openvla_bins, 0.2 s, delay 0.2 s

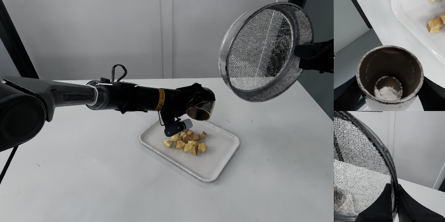R 308 -139 480, -35 -40 84, 93 -25 27, 6. L 96 -23 594, 87 4 49, -48 34 81, 74. Camera 488, -2 -76 -65

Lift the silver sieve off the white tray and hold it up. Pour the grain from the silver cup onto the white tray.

128 128 128 128 128 128 0 128 128 128 54 125 88 140
